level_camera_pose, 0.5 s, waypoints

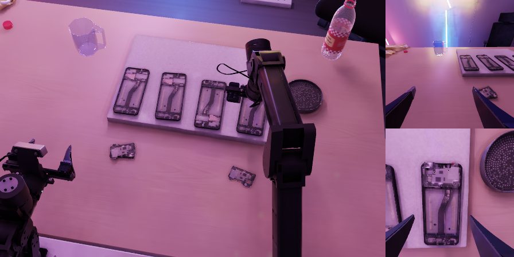R 173 1001 718, 5 96 27, 98 0 -20, 86. L -351 935 542, 17 12 98, 98 2 -17, 88. Camera 1066, 0 84 54, 100 0 0
R543750429505596527598500480086 L412734385517512598598502483088

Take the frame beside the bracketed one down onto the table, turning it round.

R513750433507593537599500483087
